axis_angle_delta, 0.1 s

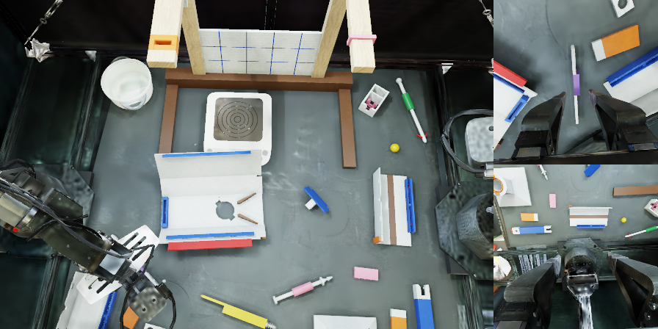R -10 -294 349, 1 16 -99, 100 1 1, 60. L -108 251 55, -1 1 -100, -74 68 1, 32. Camera -183 23 836, 36 2 -93, 5 -100 0

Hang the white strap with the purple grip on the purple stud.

right position: 0.0 0.0 0.0; rotation: 0.27 -0.10 0.96 0.1
left position: 0.1 0.2 -1.4; rotation: 0.87 -0.47 0.11 0.2; gripper: 3.1
